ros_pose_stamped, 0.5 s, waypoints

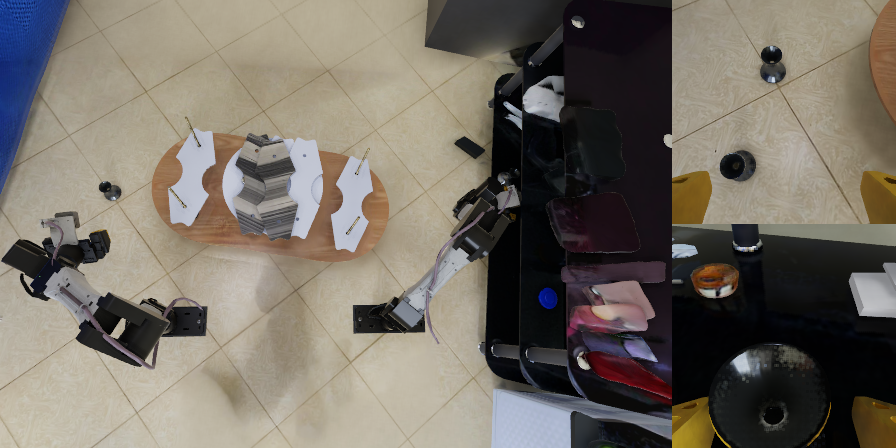R 367 -749 119, 10 -93 -36, -99 -11 2, 68. L 216 505 259, 67 7 -74, 14 -99 3, 74. Camera -14 -4 1370, 24 -12 -96, -1 -99 12
right_pose: {position: {x: 0.3667, y: -0.7487, z: 0.1191}, orientation: {x: 0.617, y: -0.547, z: 0.417, w: 0.382}}
right_gripper: {position: 0.0684}
left_pose: {position: {x: 0.2158, y: 0.5053, z: 0.2589}, orientation: {x: -0.930, y: -0.071, z: -0.359, w: 0.009}}
left_gripper: {position: 0.0741}

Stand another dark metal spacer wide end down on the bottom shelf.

right_pose: {position: {x: 0.3664, y: -0.7490, z: 0.1191}, orientation: {x: 0.617, y: -0.547, z: 0.417, w: 0.382}}
right_gripper: {position: 0.0692}
left_pose: {position: {x: 0.1515, y: 0.5677, z: 0.0862}, orientation: {x: -0.843, y: -0.091, z: -0.529, w: 0.044}}
left_gripper: {position: 0.0643}
